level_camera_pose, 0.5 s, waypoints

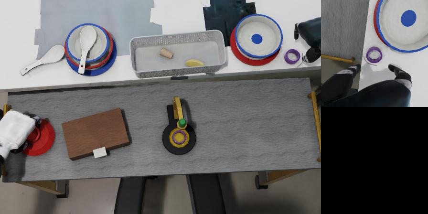R 360 943 436, 1 100 0, -24 0 97, 53, tips -3 83 170, -4 154 178, -13 98 123, -34 102 116, -48 104 110. L -354 1077 234, 1 100 -1, 46 0 89, 47, tips 2 114 134, 1 186 137, 10 127 91, 27 127 89, 49 130 87. Camera 1004, 0 96 28, 100 0 0
R590736359501600500476500597053t500500500i500500500m500500500r500500500l500500500 L412769308501600499546500589047t500500500i500500500m500500500r500500500l500500500

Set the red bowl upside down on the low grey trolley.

R590736359501600500476500597059 L411771309501600500546500589000
